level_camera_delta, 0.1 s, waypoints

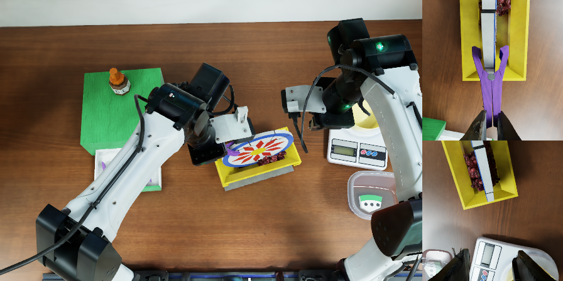R 213 689 306, -17 99 2, -3 -3 100, 30. L -2 719 252, 27 96 5, 28 -3 -96, 10. Camera 906, -1 94 35, 100 1 0

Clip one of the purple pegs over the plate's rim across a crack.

R499500500500500500501 L500500500500500500530
